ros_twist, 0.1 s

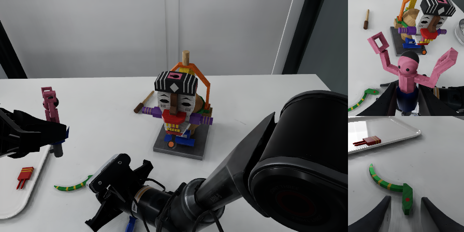R 299 137 31, 57 74 -36, 81 -59 7, 29. L 243 156 239, 62 -51 -59, -46 -85 25, 23. Camera -2 -21 470, 76 1 -65, 0 -100 -1

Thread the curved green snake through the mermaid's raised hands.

right_twist: {linear: {x: 0.018, y: 0.024, z: -0.014}, angular: {x: -0.03, y: 0.01, z: -0.01}}
right_gripper: {position: 0.030}
left_twist: {linear: {x: 0.000, y: 0.000, z: 0.000}, angular: {x: 0.00, y: 0.00, z: 0.00}}
left_gripper: {position: 0.000}
